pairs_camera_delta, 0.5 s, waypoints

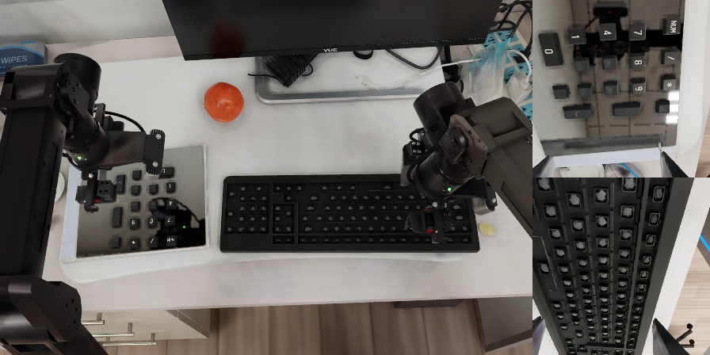R 220 40 813, -17 40 90, -1 91 -41, 69. L -243 1 822, 8 42 90, 3 90 -43, 66. Camera 867, -8 -40 -91

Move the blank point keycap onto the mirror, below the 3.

R: position x=+1 y=+0 z=+0 rotation rx=-0.4 ry=-0.3 rz=+0.1 grip=+1 | L: position x=-1 y=+0 z=-2 rotation rx=-0.4 ry=-0.1 rz=+0.3 grip=+1
